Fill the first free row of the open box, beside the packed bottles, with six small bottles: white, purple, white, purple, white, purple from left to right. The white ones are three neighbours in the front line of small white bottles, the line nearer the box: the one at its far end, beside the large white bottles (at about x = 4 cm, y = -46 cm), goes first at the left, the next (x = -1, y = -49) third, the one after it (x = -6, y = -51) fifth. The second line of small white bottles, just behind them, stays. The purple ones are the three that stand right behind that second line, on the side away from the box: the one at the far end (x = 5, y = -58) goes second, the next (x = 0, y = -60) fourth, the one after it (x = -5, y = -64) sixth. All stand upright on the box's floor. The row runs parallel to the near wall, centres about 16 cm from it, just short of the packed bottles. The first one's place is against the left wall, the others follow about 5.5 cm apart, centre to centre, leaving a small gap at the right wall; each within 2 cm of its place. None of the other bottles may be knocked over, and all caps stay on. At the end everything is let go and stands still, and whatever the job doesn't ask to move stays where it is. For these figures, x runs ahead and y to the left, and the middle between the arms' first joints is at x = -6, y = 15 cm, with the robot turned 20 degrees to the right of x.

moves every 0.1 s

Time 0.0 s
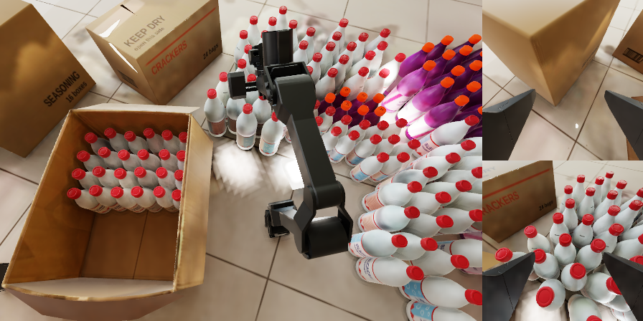C566 R518620365486562577598500518086 L322619323487564576598500517086

R506502498498498499485
R513505496496496498484
R526508492492493497481
R535511489489490497489
R551516485485486496481
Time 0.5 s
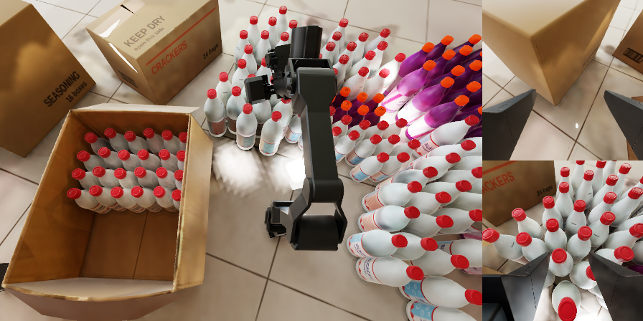C566 R530624362480572566596500529049 L322619323487564576598500518086

R561519482482484494493
R558518482484484494494
R551515484487486494506
R535510490493491497500
R522506494496493498500
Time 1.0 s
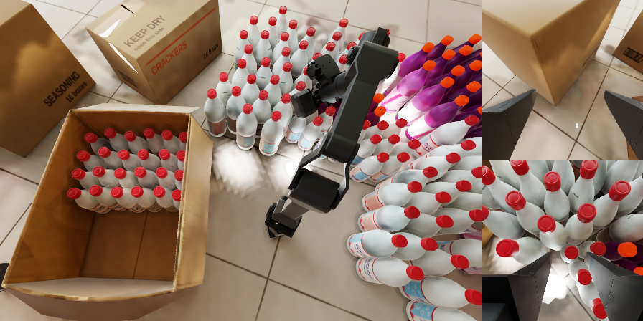C566 R554632354473586544587502549043 L322619323487564576598500518086

R508503497498497499500
R502500499
hold
hold
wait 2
R500504501
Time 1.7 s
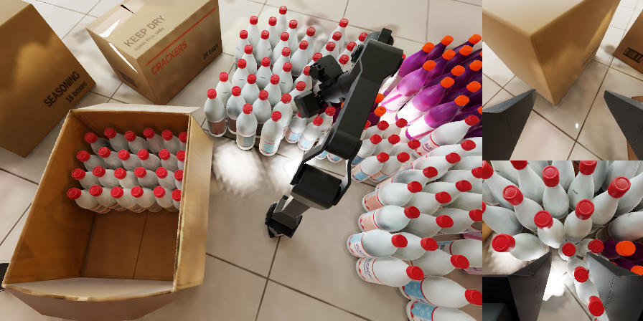C566 R555632354473587542586502551043 L322619323487564576598500518086

R500508501
R500517503
R498525505
R498530506500499501500
R498530506
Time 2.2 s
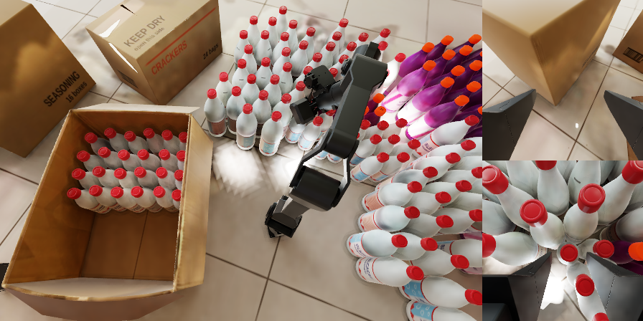C566 R555643356472586542586502551043 L322619323487564576598500518086

R498524505
R498519503
R498513502
R500511502
R499505501
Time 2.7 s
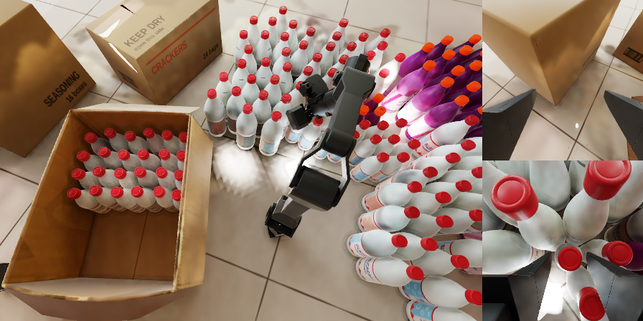C566 R554651357472586542585502552043 L322619323486564576598500518086

hold
R500500500500500500468
R500500500500500500468
R501500500500500500483
R500500500500500500487
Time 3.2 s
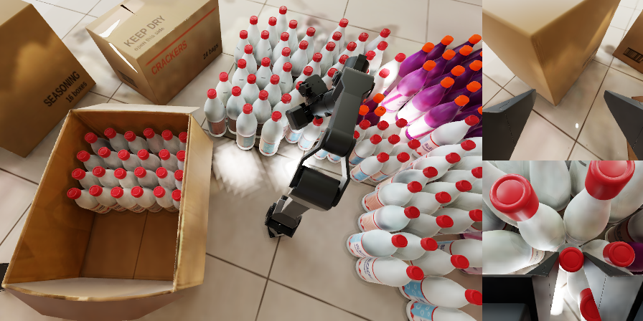C566 R554651357472586542585502552025 L322619323486564576598500518086

R500500500500500500487
R500500500500500500487
R500494500501501500490
R500487499501503500490
R501476498501506500490
R500468498501507501490
R500461497502508501490
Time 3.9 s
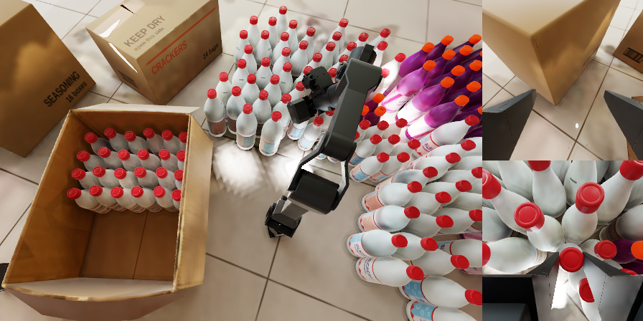C566 R554641357475586545589502545025 L322619323486564576598500518086

R501458497503508501490
R502446494504511501490
R502436492505514502490
R504429490508518502490
R504428488511521502490
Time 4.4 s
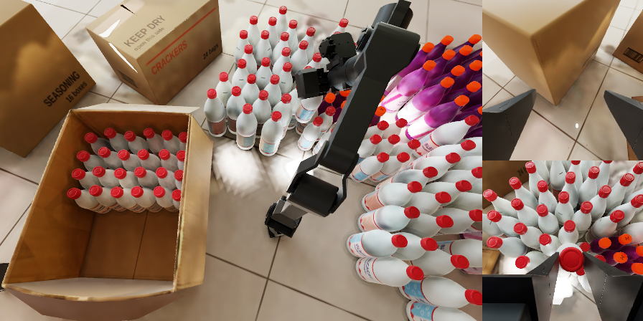C566 R556612353486581557597501522025 L322619323486564576598500518086

R500438487512522501490
R497448486512522501490
R482464489510513501490
R469474491507504500490
R449484493505492500490
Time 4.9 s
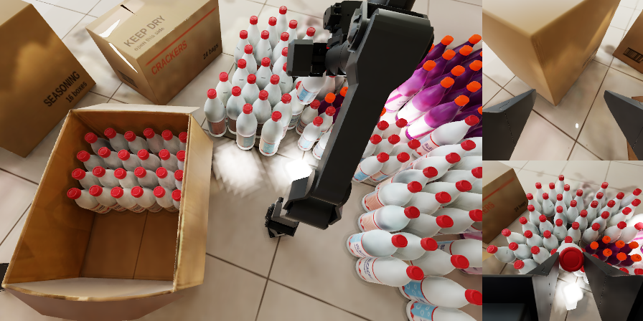C566 R548591348499571571600500501025 L322619323486564576598500518086

R438488494504485500490
R429491491503478500490
R428490489503475500490
R427489484503473501490
R428488480504473502490
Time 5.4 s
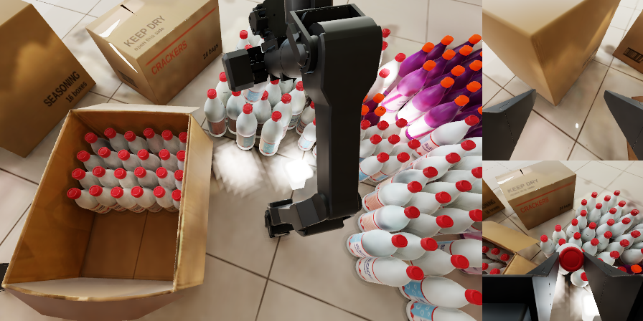C566 R511586342470567568592500540025 L322619323486564576598500518086

R430487475504473502490
R432486472504473502490
R434488467503473502490
R435491463501473502490
R439499458500473500490
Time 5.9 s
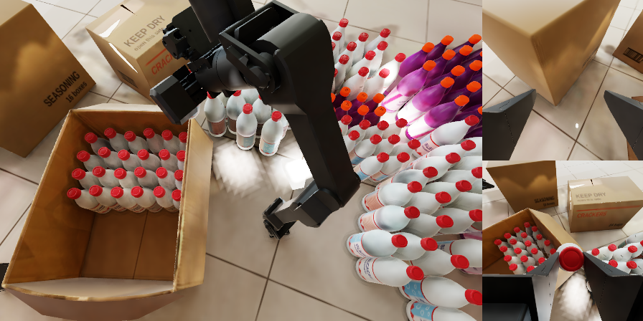C566 R476581326440564549563500578025 L322619323486564576598500518086

R442507454498473497490
R447516451497475494490
R450520448497476493490
R453523448497477492490
R453523447498478492490
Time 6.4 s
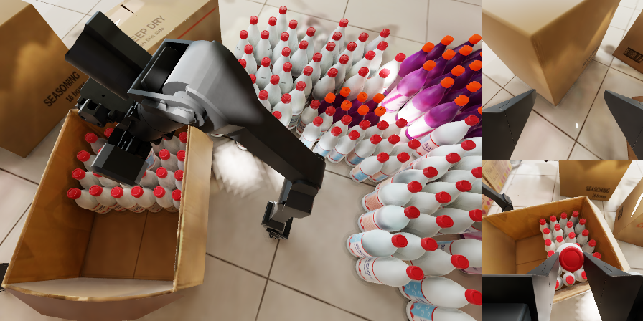C566 R449591300434573517525499597025 L322619323486564576598500518086

R454525448499480493490
R454527448499481494490
R453533454499485494490
R452537460499489494490
R449543473500494494490
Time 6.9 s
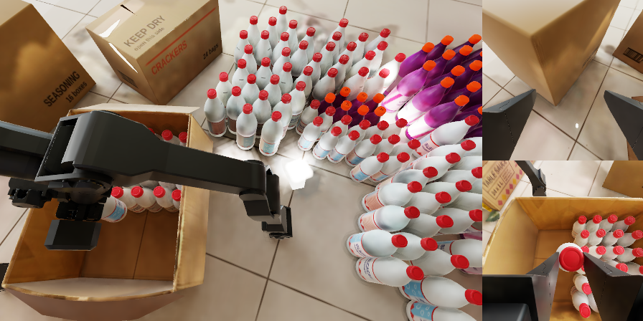C566 R425608276441581498498500600025 L322619323486564576598500518086

R448546481500497495490
R452545490501500497490
R456541492500501498490
R465533495
R471527497500501499490
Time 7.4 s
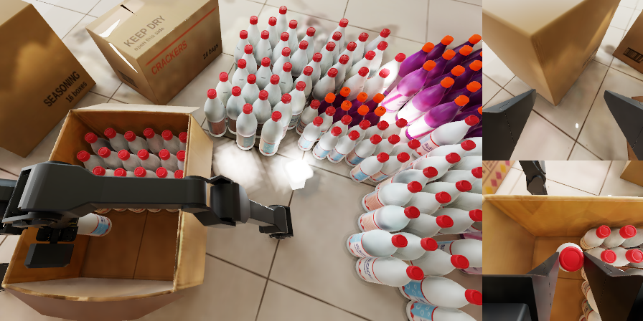C566 R405629271446584499497499600025 L322619323486564576598500518086

R480518497
R486512498
R493504499
R497500500
R499498501
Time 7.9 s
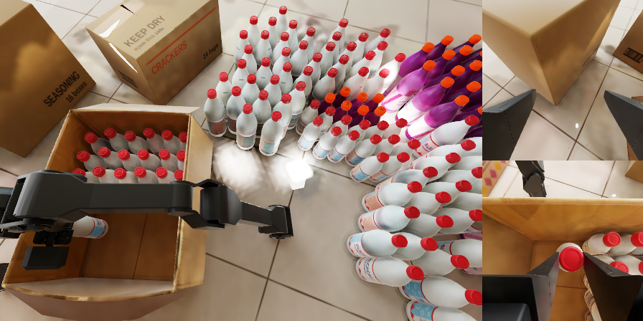C566 R399635270446584499498499600025 L322619323486564576598500518086

hold
hold
hold
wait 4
R499504501
R498507500500500499490
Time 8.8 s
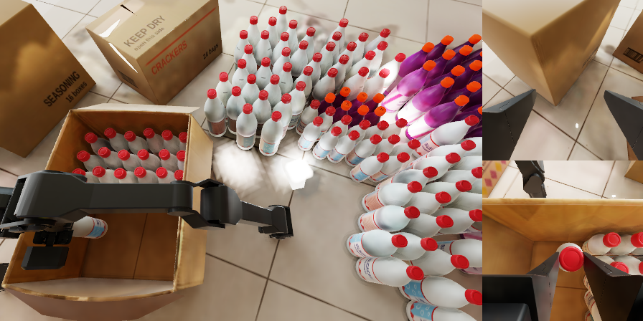C566 R399636270446584499498499600025 L322619323486564576598500518086

R494516504500501498490
R491523506500500497490
R487524510
R484522513
R486515511
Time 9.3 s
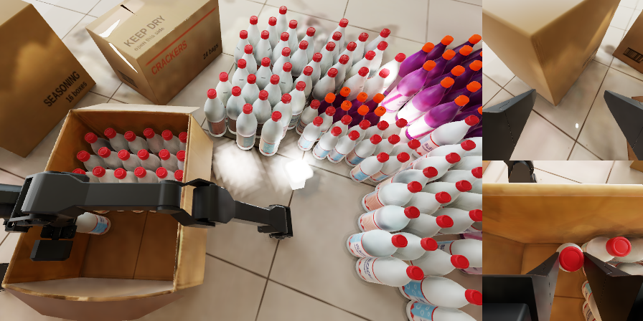C566 R394646275449586500498499600025 L322619323486564576598500518086

R490510509
R493507506
R495506503
R498504501
hold
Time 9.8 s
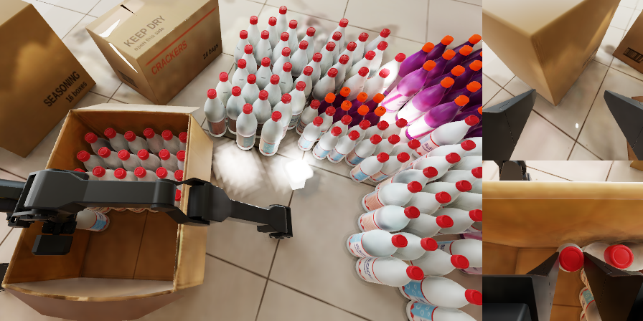C566 R391649277448586500499499600025 L322619323486564576598500518086

hold
hold
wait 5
R500500501500500500519
R500499500500500500519
R500501500500500500514
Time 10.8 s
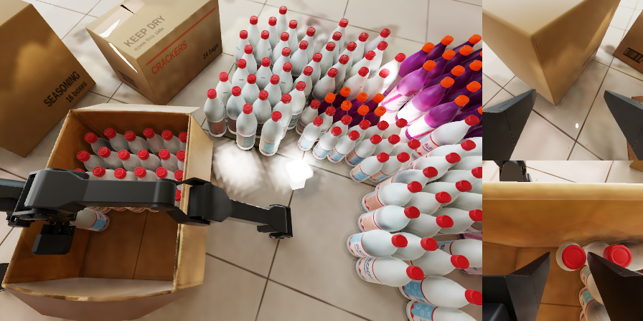C566 R391649277448585500498499600045 L322619323486564576598500518086

hold
hold
hold
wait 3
R503495502
R507490503500498500500
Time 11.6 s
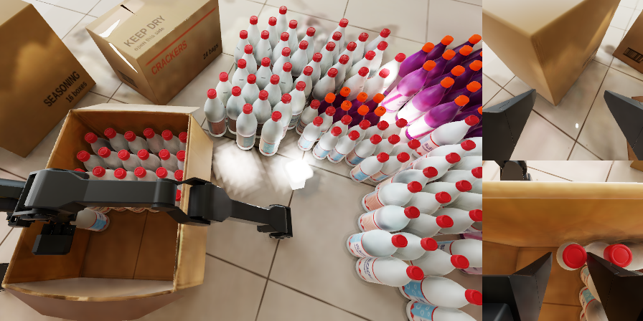C566 R392648277448586499498500600042 L322619323486564576598500518086

R519483510
R529481516500498500500
R544479523
R553477528500501500500
R560477532500503499500
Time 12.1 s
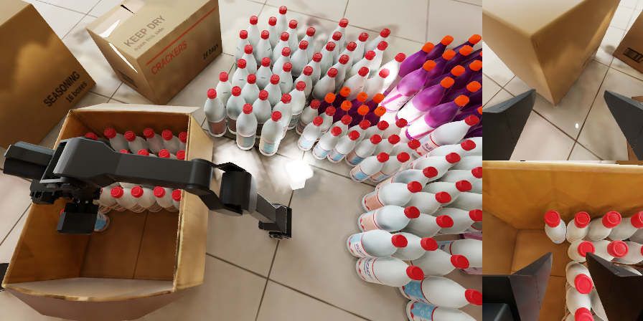C566 R411637287448585498497500600042 L322619323486564576598500518086

R562477532500504499500
R563479532500505499500
R563478532500506499500
R563480533500507499500
R563480533500509499500
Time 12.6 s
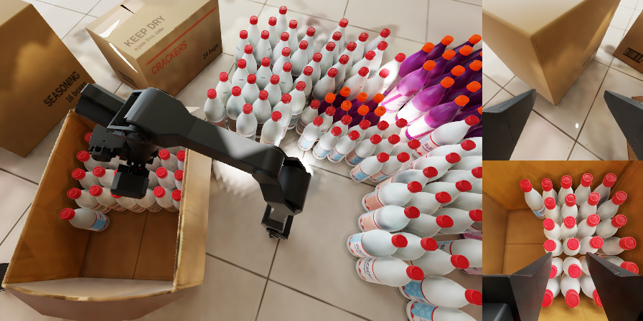C566 R442625304449586503507501600042 L322619323486564576598500518086

R563483533500511499500
R564485533500512498500
R566491533500515498500
R565495534500517499500
R566502534500519499500
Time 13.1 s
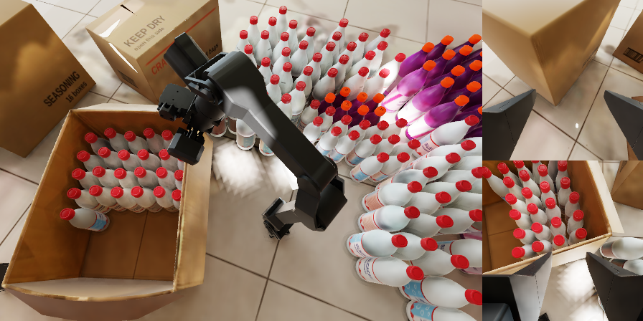C566 R475619322453587515532501595042 L322619323486564576598500518086

R565505533499520499500
R566508533499522499500
R566508533500523499500
R567510532500524499500
R567510531500523499500
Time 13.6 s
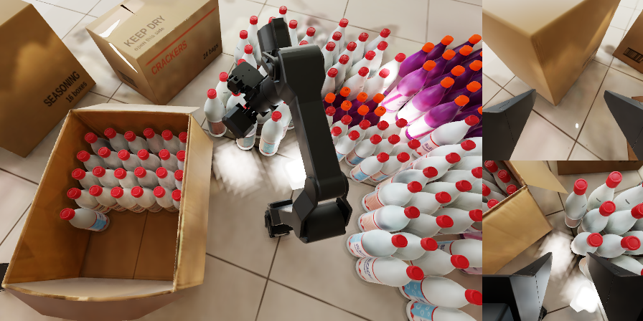C566 R506622337462587530563501578042 L322619323486564576598500518086

R567511530499522499500
R568511530499521499500
R567512529499519500500
R567513529499518500500
R566515530499515499500
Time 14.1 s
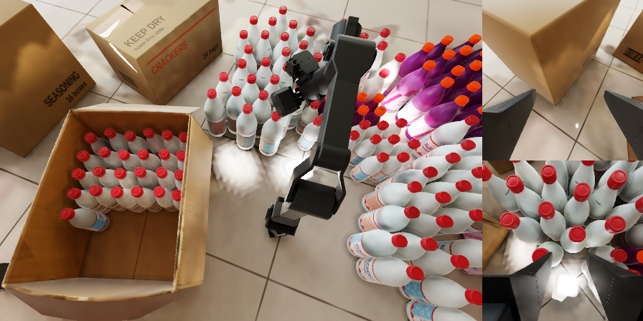C566 R544629353476588540587502548042 L322619323486564576598500518086

R567517530498513499500
R565518530498509499500
R564519530499508499500
R554517526499506500500
R546514522499504500500
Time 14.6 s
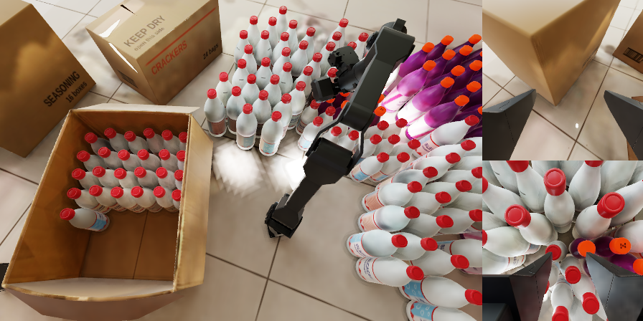C566 R574638368483590541594502535042 L322619323486564576598500518086

R530508514
R519506509
R508503504
R503501501
hold
